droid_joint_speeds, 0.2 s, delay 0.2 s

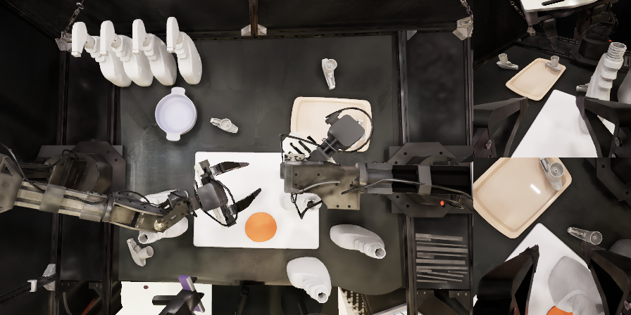R joints -2 8 1 -11 107 132, 44 -167 197, 20 -44 -88, -71 -68 18, 47. L joints -18 1 35 -81 -40 59, -2 -3 191, 39 -85 -36, -90 -43 3, 57. Camera 2 -16 856, 7 7 -100, 1 -100 -7

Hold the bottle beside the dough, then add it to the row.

[-0.12, 0.36, 0.06, -0.14, 0.12, 0.36, 0.17, -0.04, 0.23, -0.10, 0.30, 0.16, -0.14, 0.00]
